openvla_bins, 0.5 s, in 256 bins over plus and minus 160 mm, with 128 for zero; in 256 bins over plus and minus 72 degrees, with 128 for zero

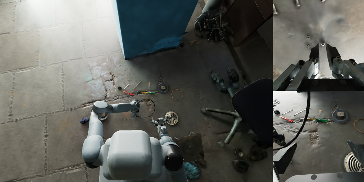R 197 229 1324, -10 -57 82, 99 -14 3, 101. L -18 232 1553, 0 32 95, -98 -17 6, 14. Camera 1554, 0 -33 -94

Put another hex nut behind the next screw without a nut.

128 128 128 128 128 128 255 128 128 128 128 128 128 34
